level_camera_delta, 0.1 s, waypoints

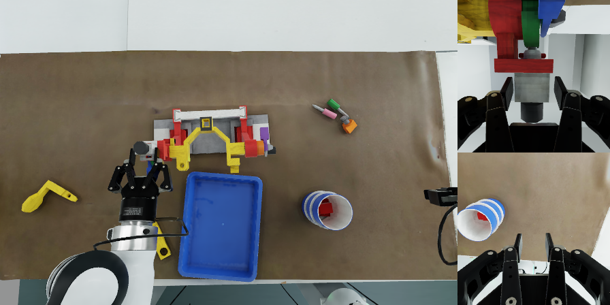R 457 550 -26, 0 100 -1, 100 0 10, 36. L -201 584 69, -2 26 97, -100 1 -3, 54. Camera 858, 0 99 12, 100 0 0

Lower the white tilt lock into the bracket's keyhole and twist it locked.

R500500500500500500501 L502498502500500501501
